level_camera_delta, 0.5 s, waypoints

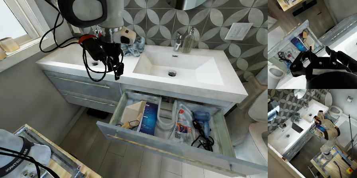R -113 312 410, -14 99 2, -57 -10 81, 65. Camera 451, -4 71 70, 100 5 0

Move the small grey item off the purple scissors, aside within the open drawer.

R539568484497536494487
